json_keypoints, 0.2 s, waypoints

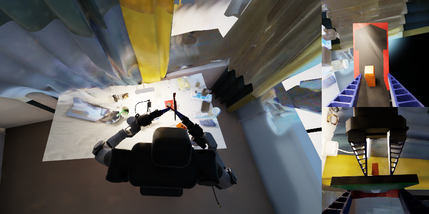R 336 -82 273, 61 79 7, -17 4 98, 72. L 356 -44 282, 48 -87 13, -18 5 98, 48. Camera 42 21 1297, 30 0 -95, 3 -100 1
{"right": {"points": [262.9, -176.8, 264.5, 344.1, -84.2, 227.7, 328.5, -80.2, 318.2]}, "left": {"points": [298.3, 59.6, 265.4, 350.0, -42.4, 315.2, 362.4, -46.0, 248.0]}}

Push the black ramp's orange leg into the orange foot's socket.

{"right": {"points": [262.9, -176.8, 264.5, 340.6, -83.3, 247.9, 332.0, -81.1, 297.9]}, "left": {"points": [298.4, 60.9, 263.0, 351.3, -41.0, 312.6, 363.7, -44.0, 243.3]}}
